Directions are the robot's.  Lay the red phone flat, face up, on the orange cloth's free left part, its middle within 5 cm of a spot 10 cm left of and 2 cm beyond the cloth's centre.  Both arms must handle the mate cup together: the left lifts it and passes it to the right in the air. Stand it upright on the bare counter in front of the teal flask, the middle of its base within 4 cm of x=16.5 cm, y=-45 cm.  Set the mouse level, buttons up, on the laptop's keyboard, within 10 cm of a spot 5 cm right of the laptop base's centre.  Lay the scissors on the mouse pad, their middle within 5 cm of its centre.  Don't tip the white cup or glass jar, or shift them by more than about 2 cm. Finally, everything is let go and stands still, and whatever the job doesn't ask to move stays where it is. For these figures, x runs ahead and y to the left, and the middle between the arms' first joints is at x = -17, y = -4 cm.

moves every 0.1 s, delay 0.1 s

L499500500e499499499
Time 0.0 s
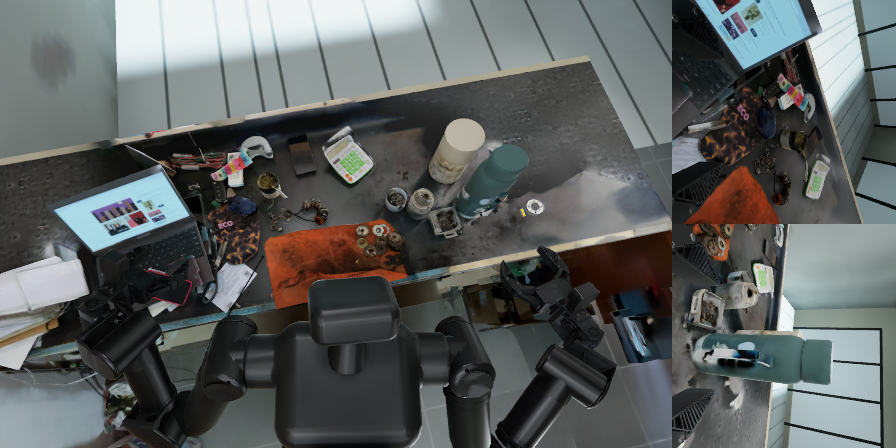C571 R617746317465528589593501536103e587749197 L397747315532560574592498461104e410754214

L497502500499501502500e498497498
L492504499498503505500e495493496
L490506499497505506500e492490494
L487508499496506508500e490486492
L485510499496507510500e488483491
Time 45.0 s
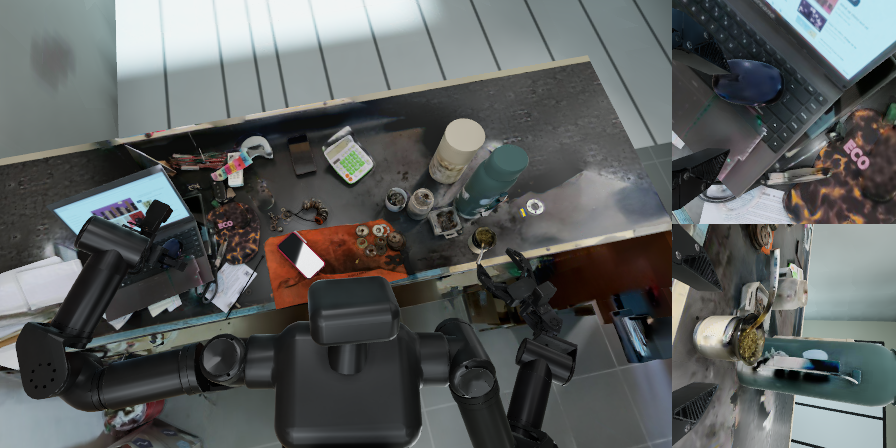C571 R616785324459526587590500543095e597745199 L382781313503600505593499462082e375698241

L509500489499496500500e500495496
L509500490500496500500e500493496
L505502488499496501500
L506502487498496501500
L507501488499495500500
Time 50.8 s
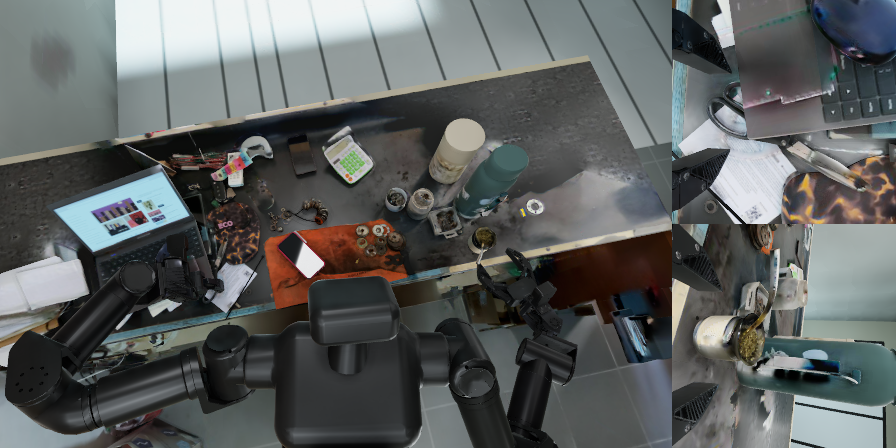C571 R616785324459526587590500543095e597745199 L404794294500600500597500524082e378685232

L500505501
L500505501
L500504501
L500504500
L500504500
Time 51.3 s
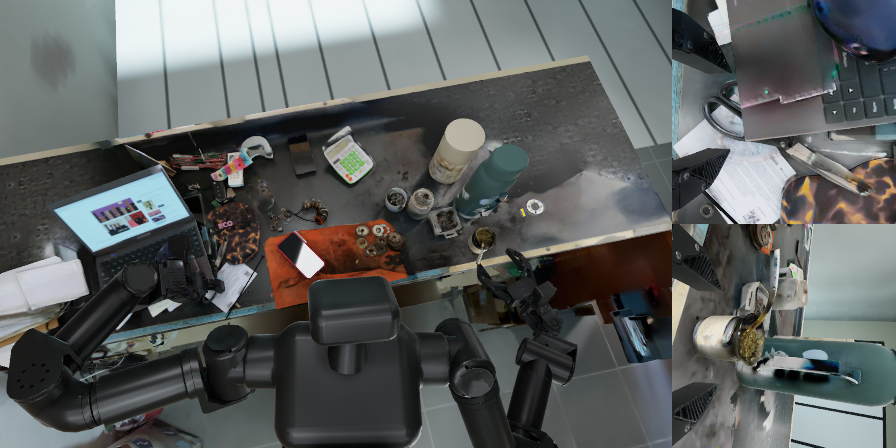C571 R616785324459526587590500543095e597745199 L404796294500600500597500524082e378685233

L500503500
L500503501
L500503501
L500503501
L500503501
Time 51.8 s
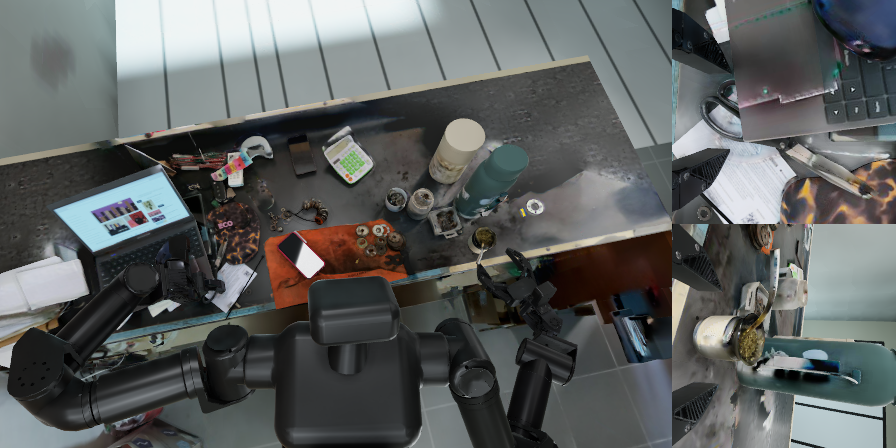C571 R616785324459526587590500543095e597745199 L404797294500600500597500524082e378686233

L500503501
L500503500
L500502500500500500460
L500501501500500500460
L500501501500500500460
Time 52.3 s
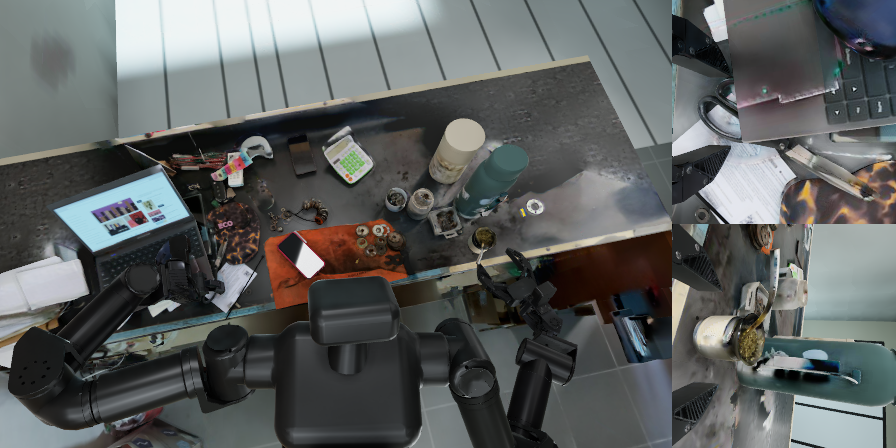C571 R616785324459526587590500543095e597745199 L404798294500600500597500524069e378686233

L500501501500500499460
L500501500500500500460
L500500500500500500460
L500499500
L500497500
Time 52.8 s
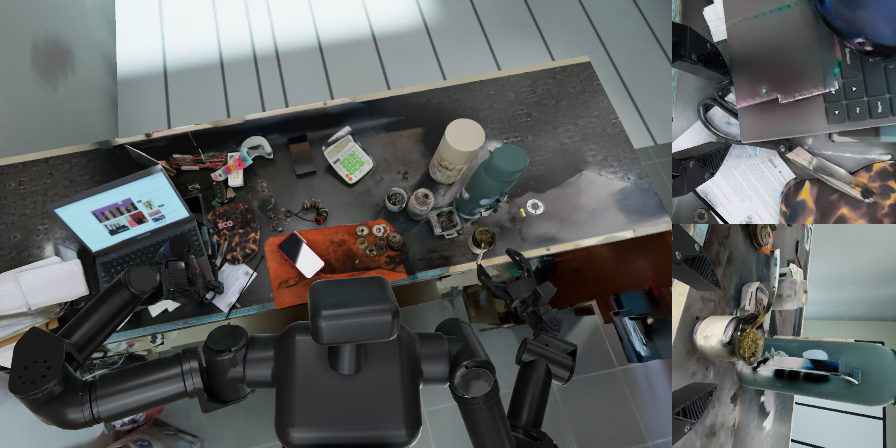C571 R616785324459526587590500543095e597745199 L404798294500600500597500524069e378686233

L500497501
L500498502
L500499502
L500499502
L500499502
L500499502
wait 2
L506500500500495500490
L511500498500490500490
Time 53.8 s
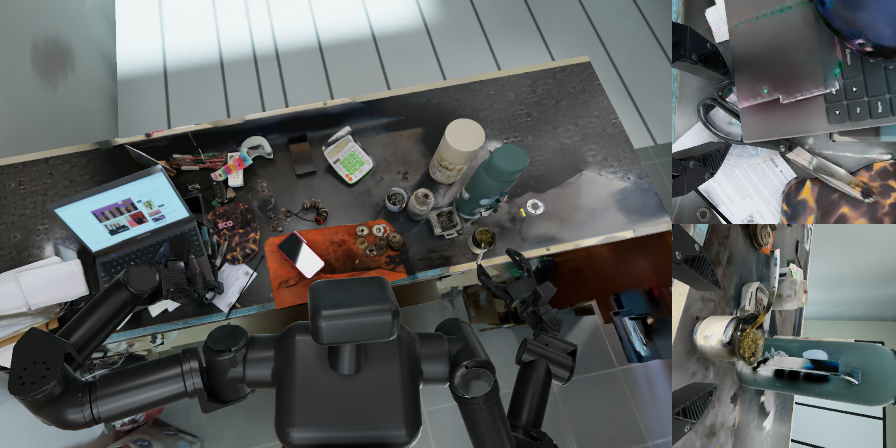C571 R616785324459526587590500543095e597745199 L405798294500600501596500529069e378686233

L510500496500493499490
L510501494499494499490
L511501495499491500490
L511501494499492500490
L510501493499493499490
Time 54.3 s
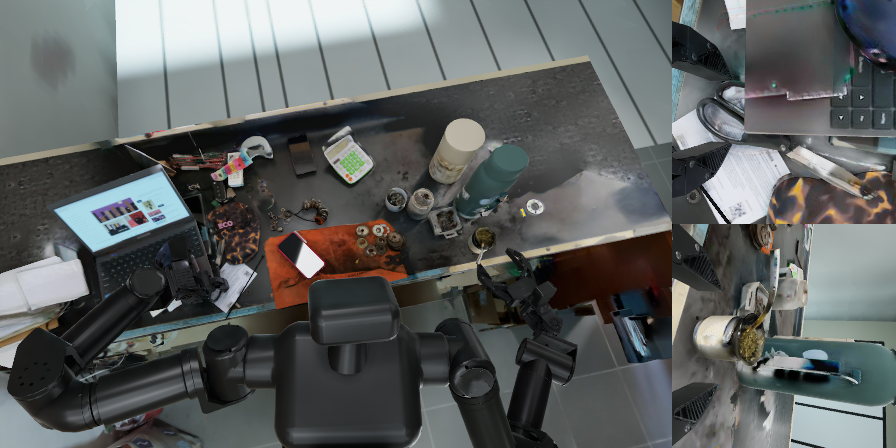C571 R616785324459526587590500543095e597745199 L409797294500600501591500541069e378686232

L508501493499493499490
L507501494499493500490
L507501495499494500490
L507502495499495500490
L506502495499495500490
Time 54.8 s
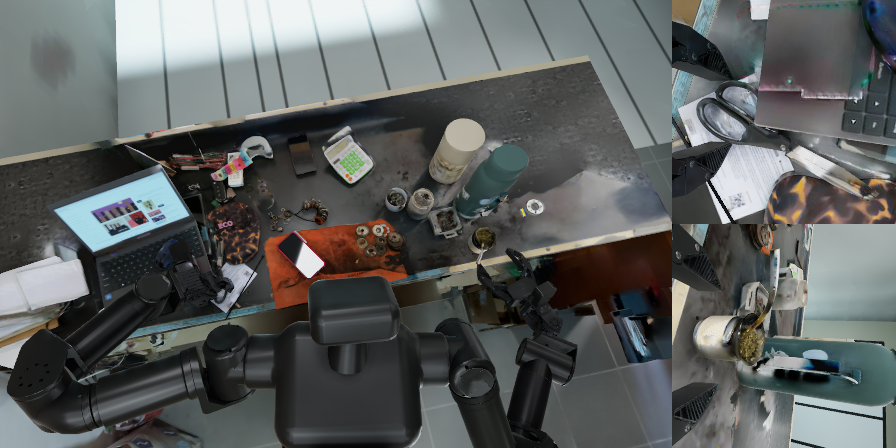C571 R616785324459526587590500543095e597745199 L413797293500600501585500552069e378685231

L505501495499495500490
L505501495499495500490
L504501495500496500490
L504501496500497500490
L503501497
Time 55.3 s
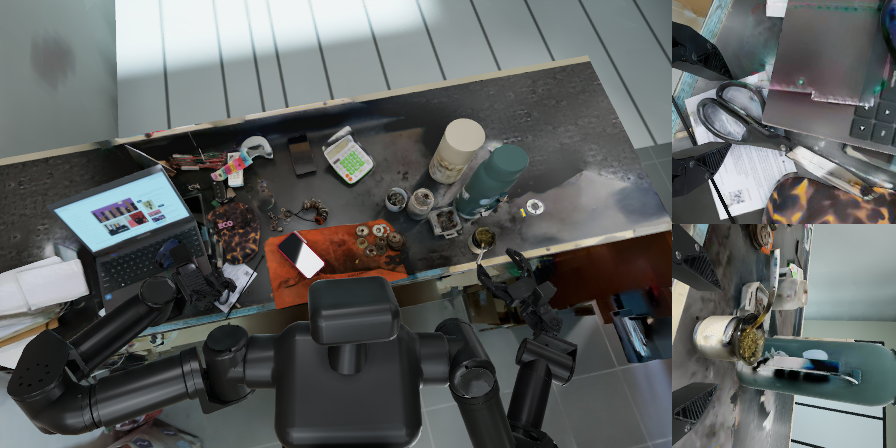C571 R616785324459526587590500543095e597745199 L415797292500600501582500558069e378685231

L503501497499497500490
L503501497499497500490
L504501498500498499490
L504501497500498499490
L504501497499497500490
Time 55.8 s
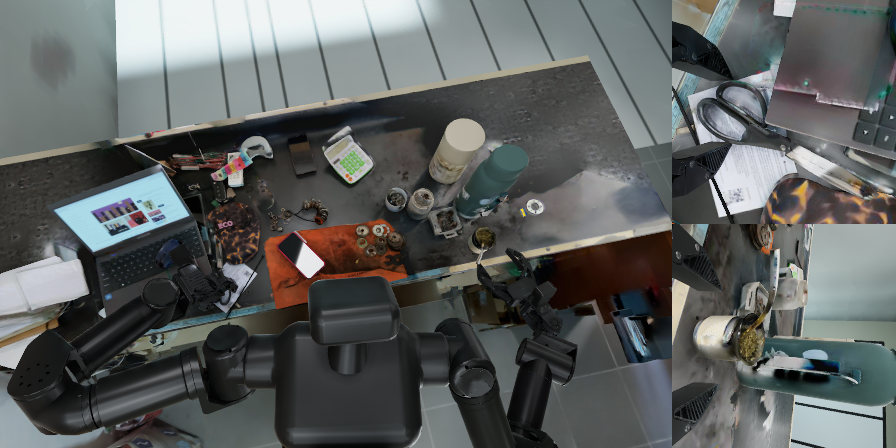C571 R616785324459526587590500543095e597745199 L416798291500600501579500562069e378685231

L503500497
L504501498500498500490
L504501498
L504501497500498499490
L503500498499497499490
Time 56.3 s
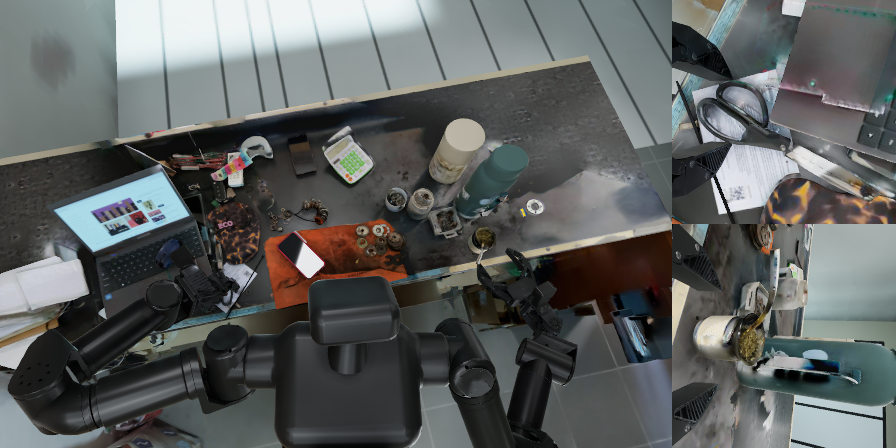C571 R616785324459526587590500543095e597745199 L418798291500600500576499565069e378686231

L503500498
L502501499500498500490
L502501498
L502501498
hold
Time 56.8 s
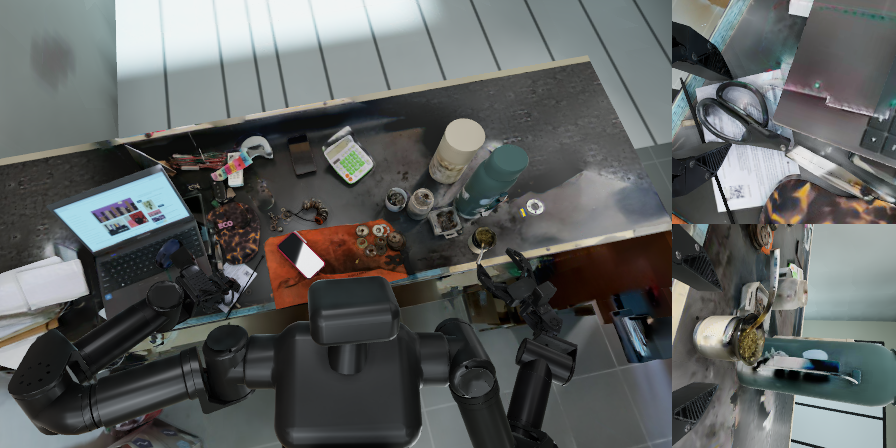C571 R616785324459526587590500543095e597745199 L418798291500600500575499567069e378686230

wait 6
L500497498
L500493497
L499488499
L498485502
L498484502
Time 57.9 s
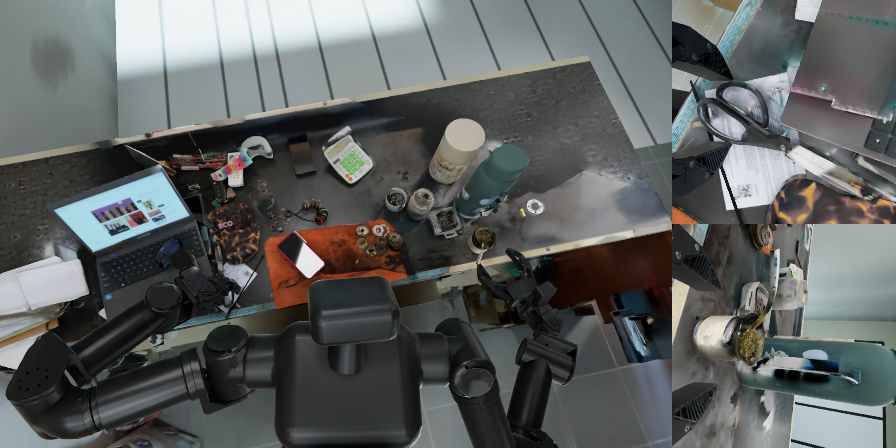C571 R616785324459526587590500543095e597745199 L419793289501600499575500567069e379684228

L498484502
L498488502
L499488506
L501487507
L502486510
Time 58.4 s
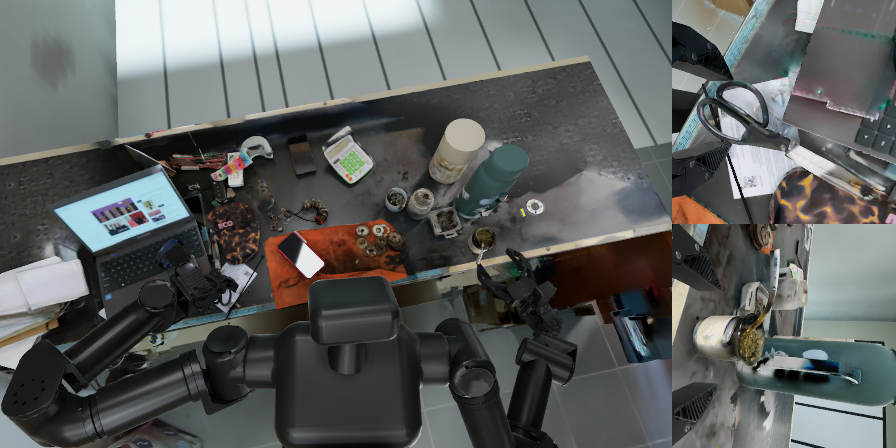C571 R616785324459526587590500543095e597745199 L419787291501600499574500567069e380682226

L503487510
L502492507
L501496504
hold
hold
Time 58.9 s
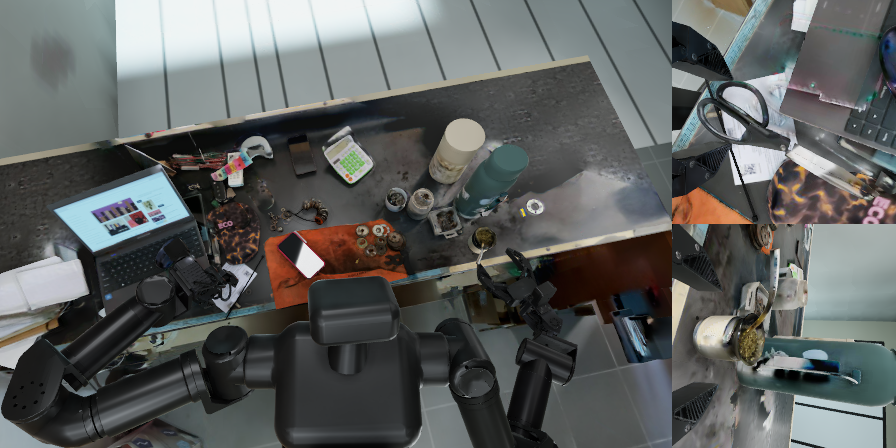C571 R616785324459526587590500543095e597745199 L420784293501600500575500567069e379685230

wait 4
L499501504e498503505
L497503515499502501490e493512518
L497505531497502502490e488524535
L502506545497503501490e488534550
L511505553497503499490e492539557
L518503553496503498490e498541559
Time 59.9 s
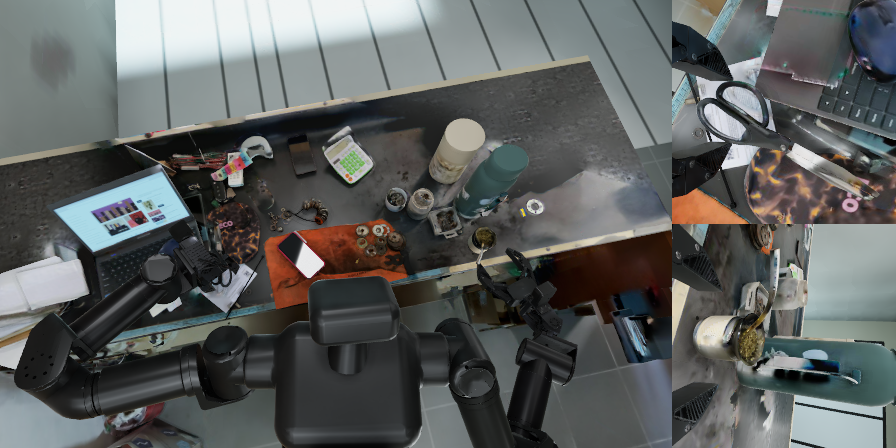C571 R616785324459526587590500543095e597745199 L419786308498600494577505564069e376694243

L524501549497503497490e504538556
L524499541498503497490e507529546
L517499526498502498490e507519530
L508502509e503510513
L502503500
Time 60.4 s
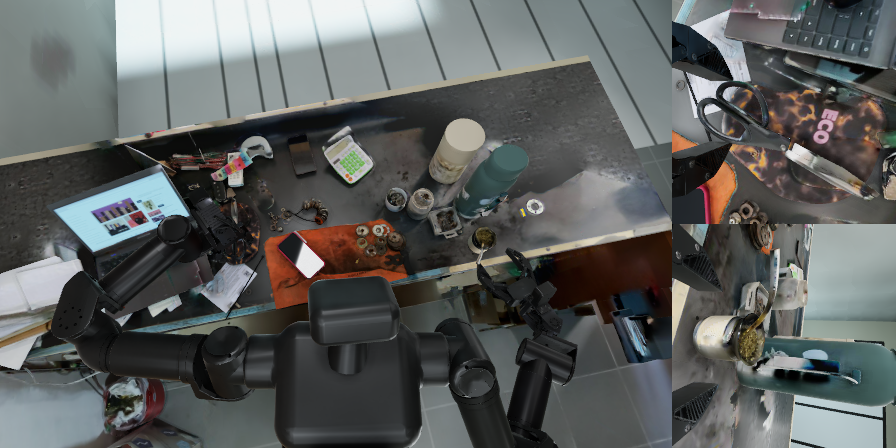C571 R616785324459526587590500543095e597745199 L428786324502599490580505560069e377707262

L499502499
hold
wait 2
L499507500
L499512500
L500516499
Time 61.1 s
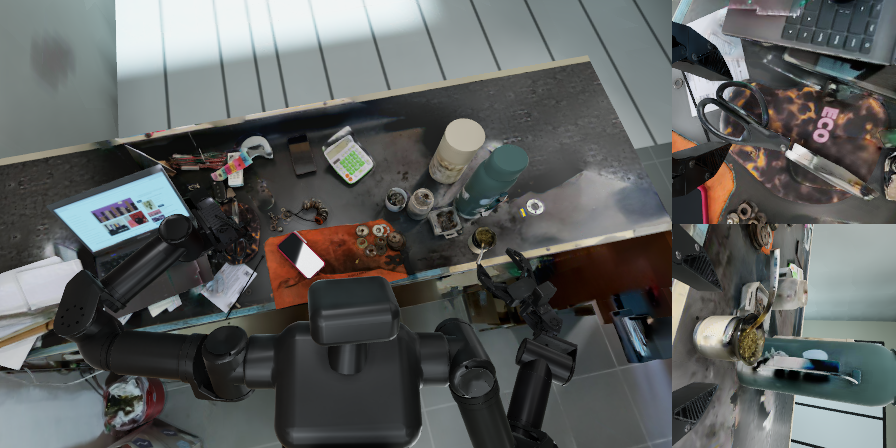C571 R616785324459526587590500543095e597745199 L427789324501599490579505561069e377708263

L501512498
L501509498
L500507499
L500505499500500500520
L500503499500500500520
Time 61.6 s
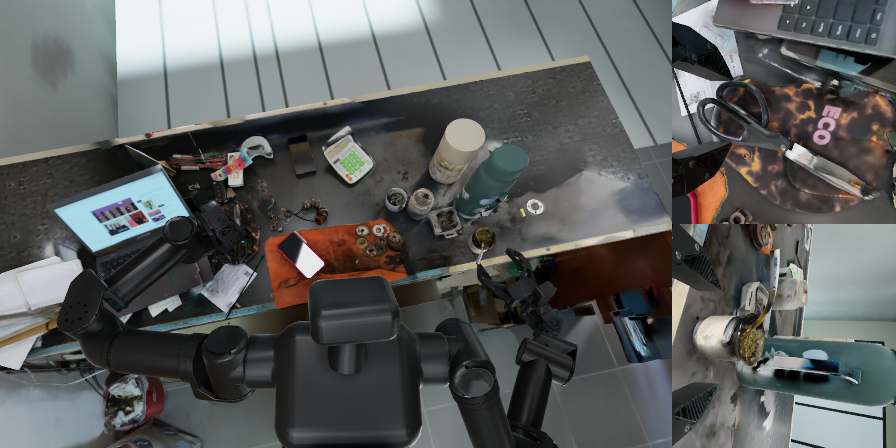C571 R616785324459526587590500543095e597745199 L427792324501599490579505561069e378709263

L500502499500500500518
L500501499500500500509
hold
hold
hold
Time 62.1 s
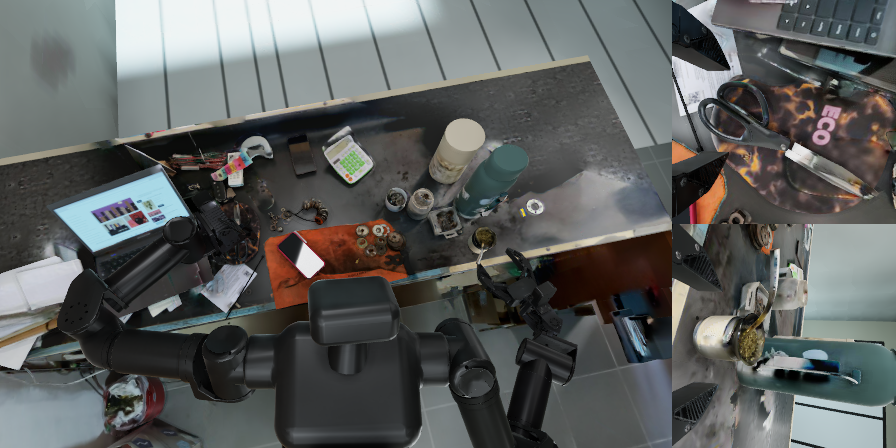C571 R616785324459526587590500543095e597745199 L427792324501599490579505561088e377708262

hold
L500495499501500500508
L500489500501500500508
L500484501502500500506
L500483503503500500500
L500483502503500501500
L499483502503500501500
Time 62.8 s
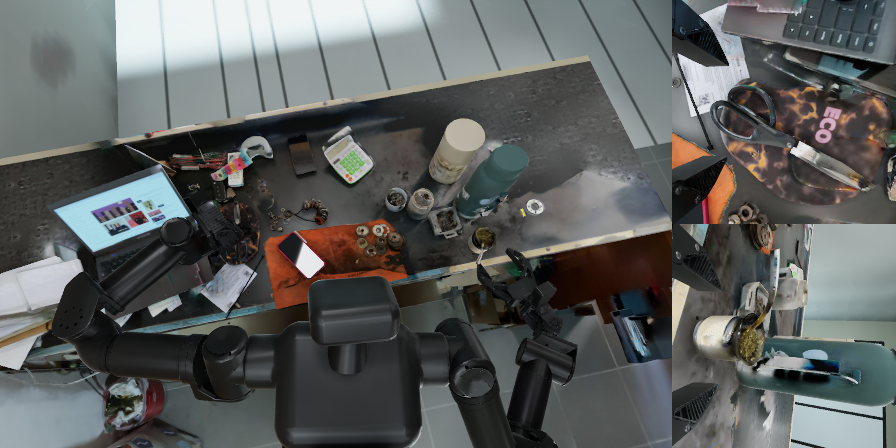C571 R616785324459526587590500543095e597745199 L428787323501600493579504561095e377706261

L500483502
L499483502503500500500
L500489502
L499495502
L500498501
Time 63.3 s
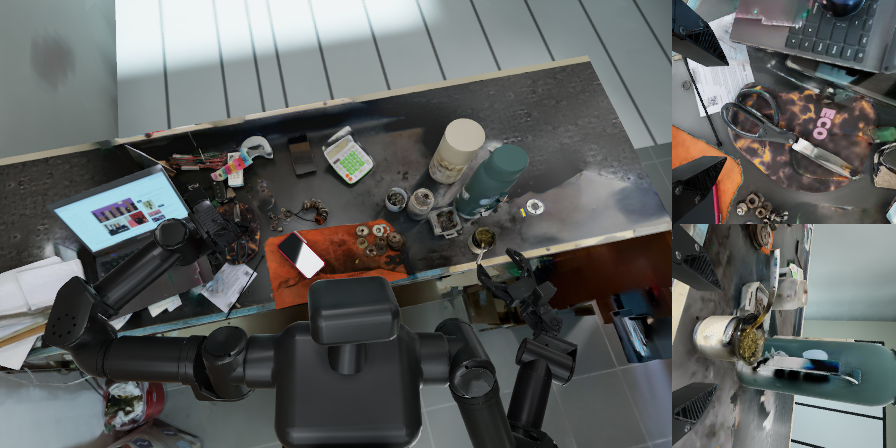C571 R616785324459526587590500543095e597745199 L428781324501600496580502561095e376704259

L500498501
L500498501
L500499502
L501499502
hold
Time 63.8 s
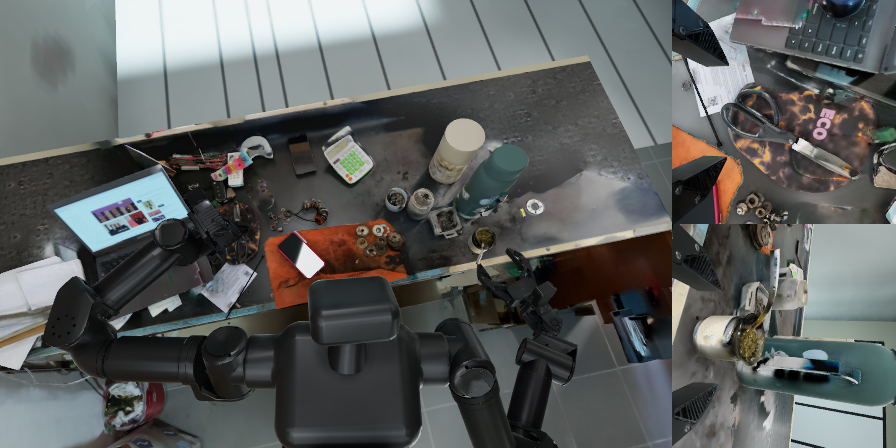C571 R616785324459526587590500543095e597745199 L427781324501600496579502561095e376704258

hold
hold
hold
hold
hold
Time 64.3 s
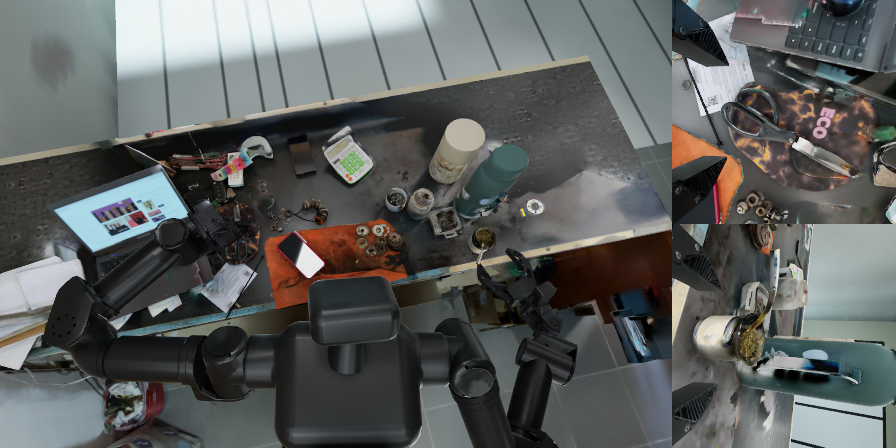C571 R616785324459526587590500543095e597745199 L428781324501600496580502561095e376704259

hold
hold
hold
hold
hold
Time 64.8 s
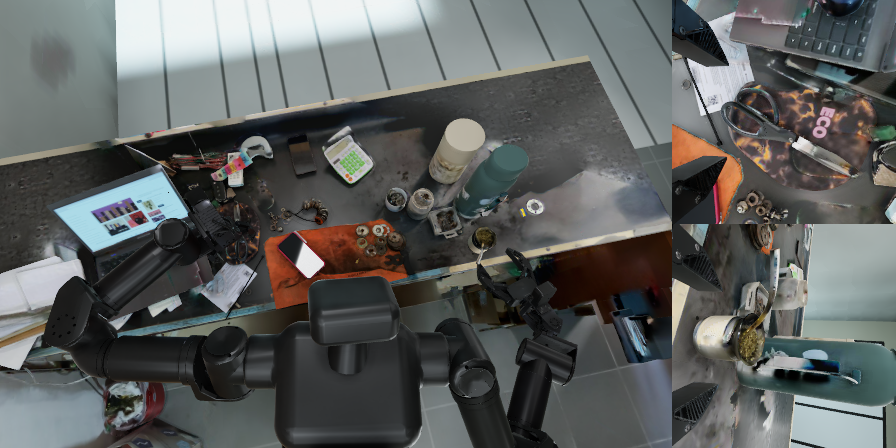C571 R616785324459526587590500543095e597745199 L428781324501600496580502561095e376704259

done
